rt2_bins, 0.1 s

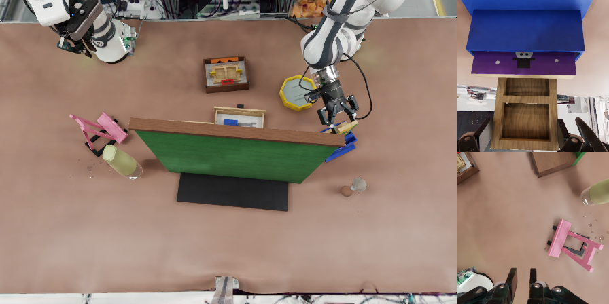R 306 -402 380, 0 0 -100, 92 -39 0, 17. L 458 439 140, 82 39 -42, -43 90 -1, 75. Camera 870 30 1042, -34 -1 -94, 0 100 -2

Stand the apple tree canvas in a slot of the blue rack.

0 128 128 128 128 128 128 204 128 128 126 128 128 128 150
